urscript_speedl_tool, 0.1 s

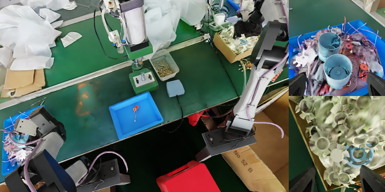R 418 671 657, -3 96 28, 100 1 9, 53. L -562 689 195, -89 45 5, 5 0 100, 71. Camera 809, -9 89 46, 100 10 0

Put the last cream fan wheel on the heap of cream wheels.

speedl(in_tool([0.009, 0.005, 0.002, 0.00, 0.00, 0.00]), a=5) # right
rq_move(106) # right
speedl(in_tool([0.000, 0.000, 0.000, 0.00, 0.00, 0.00]), a=5) # left
rq_move(51) # left
